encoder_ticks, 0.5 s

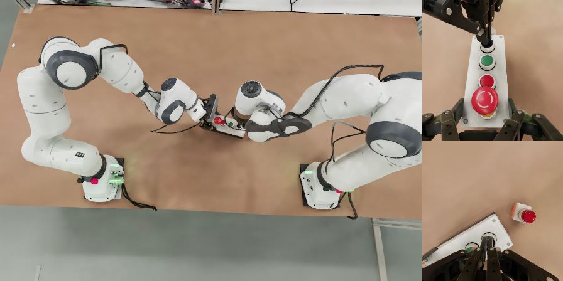R joints 31 5 28 -145 -4 149 107, 228 -131 98, 0 -2 -100, -68 -73 2, 6. L joints -11 38 -49 -138 -7 185 65, 250 -19 60, -13 -56 -82, -97 23 0, 72. Camera -169 1 1180, 28 0 -96, 4 -100 1
2404,2100,2367,394,2005,3739,3261,6,1928,2485,1494,481,1967,4153,2786,72

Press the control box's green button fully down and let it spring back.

2398,2037,2377,386,2072,3706,3218,30,1967,2440,1449,469,1958,4117,2770,88
